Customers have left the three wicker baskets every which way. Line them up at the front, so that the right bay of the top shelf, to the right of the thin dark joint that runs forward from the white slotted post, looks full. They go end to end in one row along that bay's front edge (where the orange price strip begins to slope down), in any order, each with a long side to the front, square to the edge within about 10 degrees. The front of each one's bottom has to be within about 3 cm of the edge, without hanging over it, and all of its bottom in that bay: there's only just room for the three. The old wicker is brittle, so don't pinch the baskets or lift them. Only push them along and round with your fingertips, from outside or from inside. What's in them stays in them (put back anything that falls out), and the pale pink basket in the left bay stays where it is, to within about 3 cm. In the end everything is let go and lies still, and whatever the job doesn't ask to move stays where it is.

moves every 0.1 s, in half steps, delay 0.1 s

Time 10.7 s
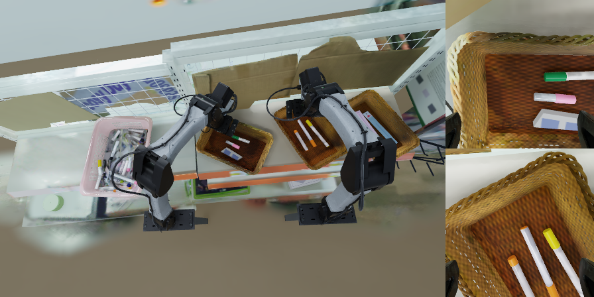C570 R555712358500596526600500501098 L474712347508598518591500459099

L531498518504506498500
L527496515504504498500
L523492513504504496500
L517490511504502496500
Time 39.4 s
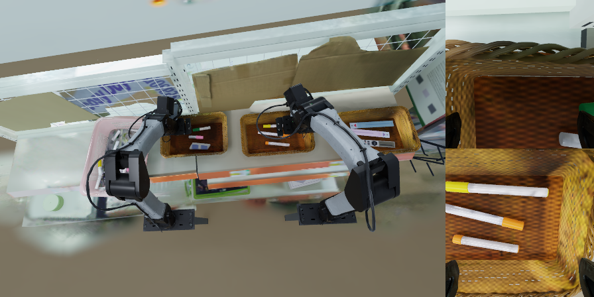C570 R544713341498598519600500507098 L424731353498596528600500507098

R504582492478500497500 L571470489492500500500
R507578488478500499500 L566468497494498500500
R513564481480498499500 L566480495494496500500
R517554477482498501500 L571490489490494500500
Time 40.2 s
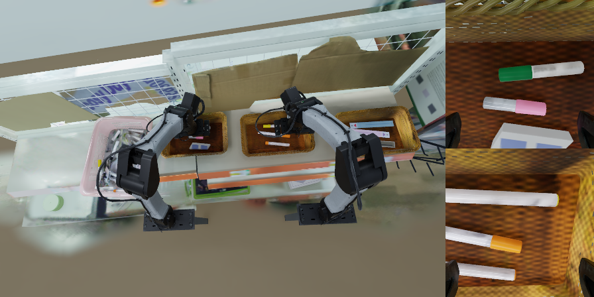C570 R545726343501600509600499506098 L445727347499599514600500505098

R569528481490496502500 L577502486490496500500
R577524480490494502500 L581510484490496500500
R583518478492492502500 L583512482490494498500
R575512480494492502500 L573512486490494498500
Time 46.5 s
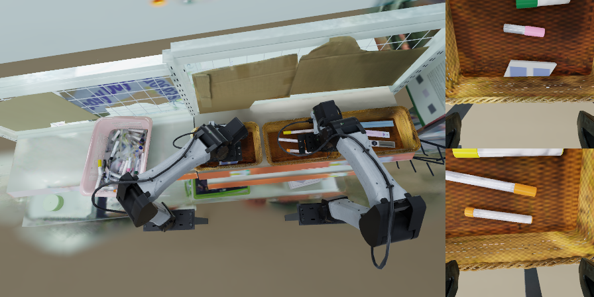C570 R565706319499599516600500503098 L474699313499598520600500505098

R539420516524490499500 L485438515528494503500
R525438517518490501500 L489464517518494505500
R521448517516492501500 L493472516514496505500
R517452517516494501500 L495472516512498503500
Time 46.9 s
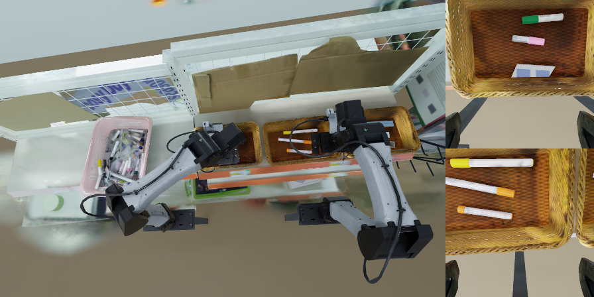C570 R570698319499597524600500505098 L472693312497596528600501507098

R515456515514496501500 L497470516512498501500
R511464515512496501500 L499472516512498501500
R509466516512496501500 L499474514510498500500
R509464516512498501500 L499476514510498500500
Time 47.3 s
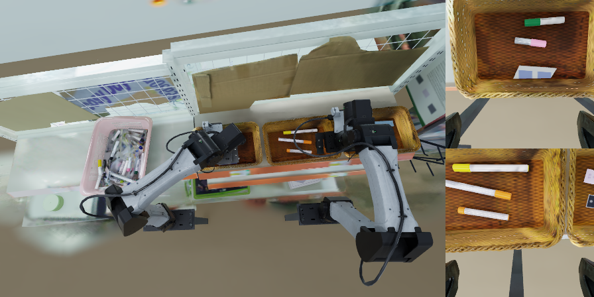C570 R572695319498596527600500506098 L472693312497596529600501507098

R511462515512498501500 L501476514508498500500
R513460515512498501500 L501478514508500498500
R511464515512498501500 L501484512506500500500
R509470516510498498500 L498494508
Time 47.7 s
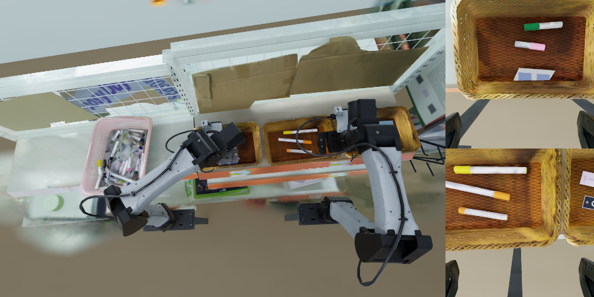C570 R573692319498596528600501506098 L472690313497595531600501507098

R505474516510498498500 L500496506
R505476516508498498500
R505476514508498500500 L500504502
R505476514508500500500 L500504502
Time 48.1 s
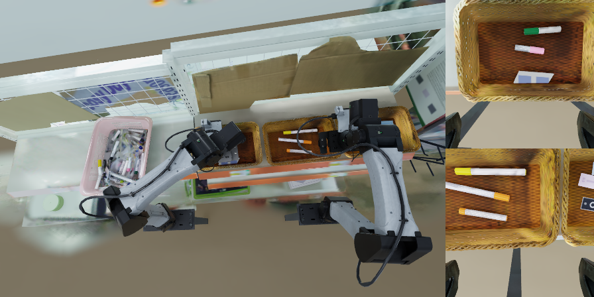C570 R573691319498595530600500507098 L472689314497594533600501508098

R505484512506500500500 L500504502
R502492508 L500504500
R502498504 L500506500
L500506500
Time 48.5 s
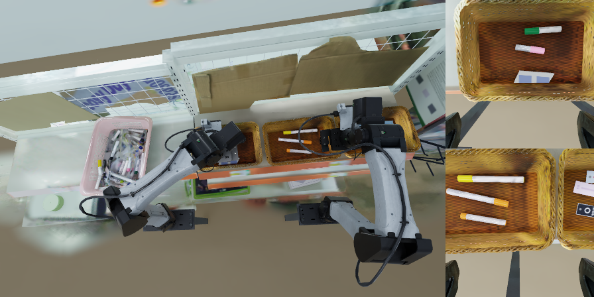C570 R573689321498595532600500507098 L472689314497594533600501508098

L500506500
L500504500
L500504500
hold
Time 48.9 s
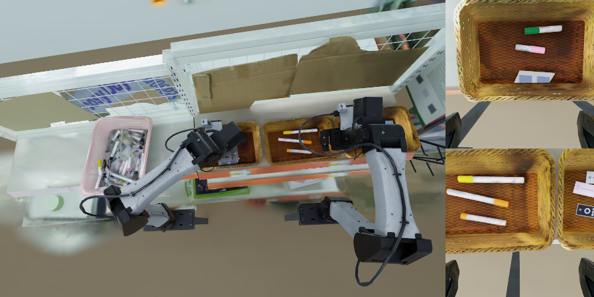C570 R574689321497595532600500507098 L472689314496595532600502507098

hold
hold
hold
hold
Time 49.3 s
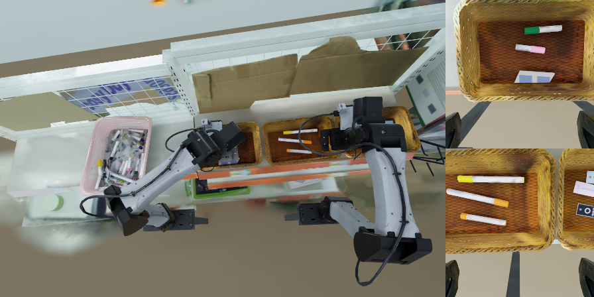C570 R574689321497595532600500507098 L472689314496595532600502507098

hold
hold
hold
hold
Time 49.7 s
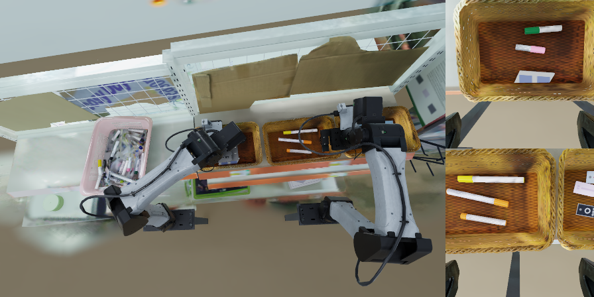C570 R574689321497595532600500507098 L472689314496595532600502507098

hold
hold
hold
hold
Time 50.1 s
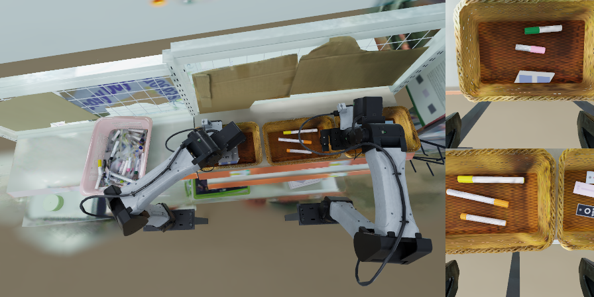C570 R574689321497595532600500507098 L472689314496595532600502507098

done
